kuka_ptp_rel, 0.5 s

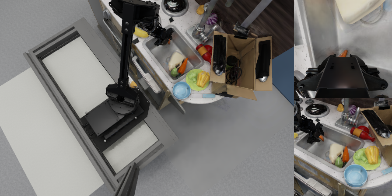R joints 34 34 26 96 -21 29, 344 158 43, 55 -7 -83, -83 9 -55, 26. Camera -6 -141 691, 14 19 -97, 80 -60 0

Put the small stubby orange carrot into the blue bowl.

PTP_REL {A1 -0.32, A2 1.28, A3 -1.08, A4 -0.83, A5 0.16, A6 0.56}
GRIP(32.2)
